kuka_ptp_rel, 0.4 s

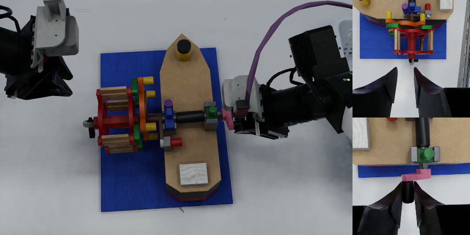R joints 18 90 65 -44 -47 -71, 285 -107 121, 1 77 -64, 99 8 11, 17. L joints -6 93 98 -81 48 72, 300 168 252, 7 -76 -65, -100 -9 0, 24. Camera 4 4 860, 37 0 -93, 2 -100 1

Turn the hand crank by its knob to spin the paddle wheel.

R: PTP_REL {A1 -0.76, A2 3.16, A3 4.44, A4 -1.86, A5 -0.33, A6 -0.55}
R: GRIP(14.3)
L: GRIP(23.5)
